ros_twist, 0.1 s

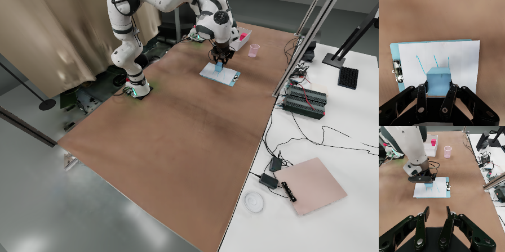R 559 -201 309, -2 53 -85, 100 2 -1, 52. L 455 42 75, -1 2 -100, -100 1 1, 55. Camera 857 -1151 898, -30 48 -82, 86 51 -1

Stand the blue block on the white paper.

right_twist: {linear: {x: 0.000, y: 0.000, z: 0.000}, angular: {x: 0.00, y: 0.00, z: 0.00}}
right_gripper: {position: 0.053}
left_twist: {linear: {x: 0.000, y: -0.002, z: -0.004}, angular: {x: 0.03, y: -0.01, z: 0.00}}
left_gripper: {position: 0.015}
